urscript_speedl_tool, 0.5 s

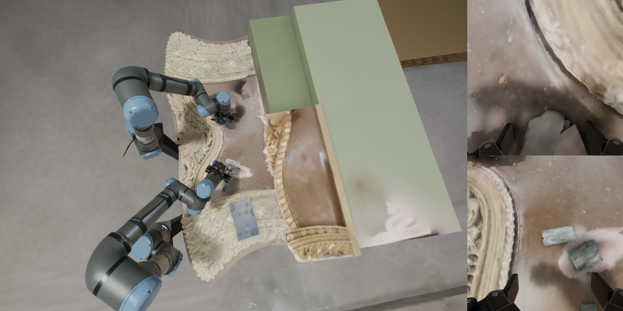R -66 1096 119, 20 90 38, 89 0 -46, 87. L -52 1204 489, -1 100 0, -97 -1 23, 87. Camera 1191, 1 98 19, 100 -1 0

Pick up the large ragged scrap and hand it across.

speedl(in_tool([0.000, 0.000, 0.000, 0.00, 0.00, 0.00]), a=5) # right
rq_move(0) # right
speedl(in_tool([0.000, 0.001, -0.007, 0.01, 0.00, 0.00]), a=5) # left
rq_move(121) # left
